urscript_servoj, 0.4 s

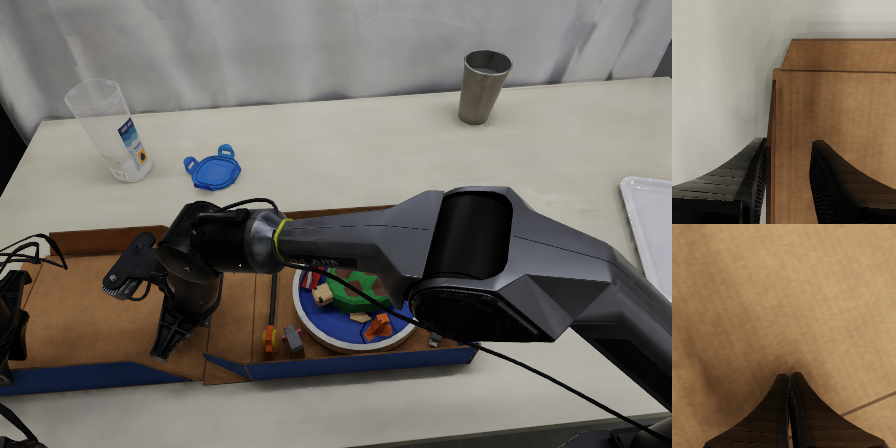R joints 64 147 -119 -2 47 -1, 236 222 16, 14 31 -94, 92 -39 1, 0. L joints 25 96 -35 16 39 -76, 171 424 53, -16 15 -98, 99 -3 -17, 24. Camera -49 37 548, 63 -4 -78, -9 -100 -2
servoj([1.1224, 2.5617, -2.0687, -0.0327, 0.8255, -0.0099]) # right
rq_move(255) # right
servoj([0.4397, 1.6778, -0.6035, 0.2867, 0.6722, -1.3349]) # left
rq_move(192) # left

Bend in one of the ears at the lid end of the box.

servoj([1.1248, 2.5734, -2.0736, -0.0300, 0.8369, -0.0103]) # right
servoj([0.4465, 1.5613, -0.6678, 0.2356, 0.8572, -1.2668]) # left
rq_move(175) # left
